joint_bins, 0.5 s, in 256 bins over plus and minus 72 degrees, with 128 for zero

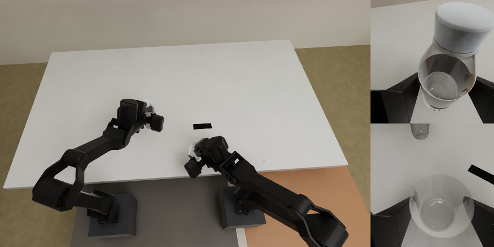R joints 38 47 12 -6 0 0, 202 -91 60, 60 47 -65, 61 -79 -1, 64. L joints -22 84 38 10 0 -1, 373 103 101, 75 -29 -59, -36 -93 1, 53. Camera -133 -32 856, 51 -2 -86, -7 -100 -1

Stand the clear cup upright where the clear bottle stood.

128 129 128 128 128 129 237 128 128 128 128 128 128 194
